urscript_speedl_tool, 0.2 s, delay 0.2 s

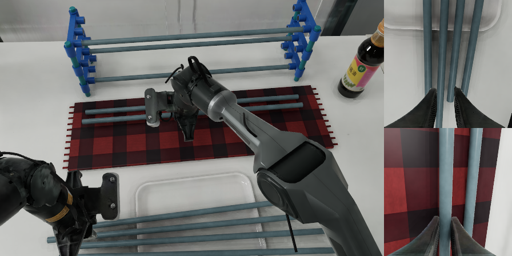R -16 683 480, -9 94 34, -10 -35 93, 12. L -182 623 178, 14 99 1, 14 -1 -99, 19. Camera 717, 1 84 54, 100 -1 0

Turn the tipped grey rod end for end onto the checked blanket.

speedl(in_tool([0.000, 0.000, 0.000, 0.00, 0.00, 0.00]), a=5) # right
rq_move(255) # right
speedl(in_tool([0.001, -0.002, -0.001, 0.01, 0.01, 0.00]), a=5) # left
rq_move(209) # left
